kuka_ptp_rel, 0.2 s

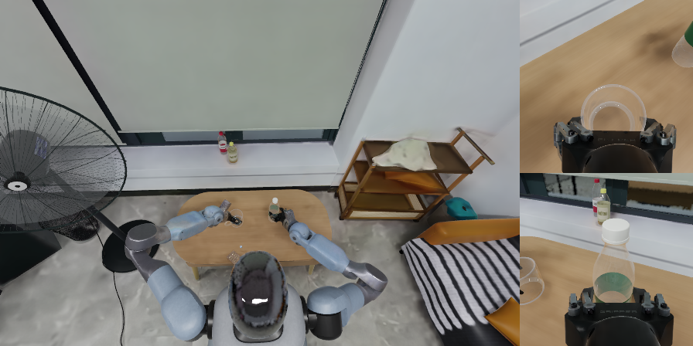R joints -28 40 -22 109 70 -30 29, 582 -122 146, 76 32 -57, 39 -92 0, 63. L joints -28 -47 85 -91 -97 31 -10, 575 115 73, 38 -33 -87, -63 -77 1, 90. Camera -84 5 1325, 63 -3 -77, -4 -100 1

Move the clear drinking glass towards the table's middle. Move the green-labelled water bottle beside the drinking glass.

R: PTP_REL {A1 1.09, A2 0.84, A3 -1.36, A4 -0.25, A5 -0.60, A6 -0.12, A7 -1.23}
R: GRIP(50.2)
L: PTP_REL {A1 -1.27, A2 -1.59, A3 2.18, A4 -0.01, A5 -1.82, A6 -1.37, A7 -0.95}
L: GRIP(73.8)
